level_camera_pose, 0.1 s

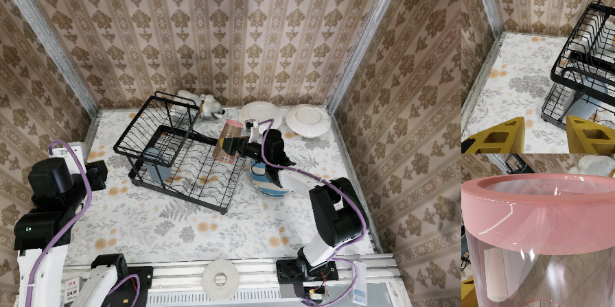R 3 720 540, -82 19 54, 52 65 55, 75. L -374 603 364, -12 48 87, 98 -6 17, 30. Camera 924, 1 83 56, 100 -1 0
R501680385418519554552565555075 L407651341488548587598494517030

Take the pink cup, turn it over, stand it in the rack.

R505678384421518559550574544033 L411643345490541591598487517030
